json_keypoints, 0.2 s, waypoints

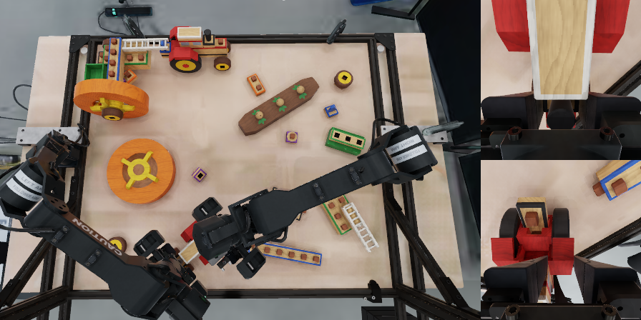R -236 30 104, -34 38 -86, -75 -66 0, 31. L -285 132 77, 0 1 -100, -74 -67 0, 31. Camera -172 -22 805, 20 0 -98, -1 -100 0
{"right": {"points": [-195.8, -15.8, 207.6, -217.1, 46.6, 104.2, -255.4, 13.1, 104.4]}, "left": {"points": [-284.2, 131.3, 196.7, -303.7, 115.2, 76.6, -265.6, 149.6, 76.8]}}

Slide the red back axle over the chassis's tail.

{"right": {"points": [-196.7, -16.1, 203.1, -228.6, 36.0, 99.4, -243.6, 22.8, 99.3]}, "left": {"points": [-284.6, 131.9, 194.6, -291.1, 126.1, 74.5, -276.2, 139.5, 74.7]}}
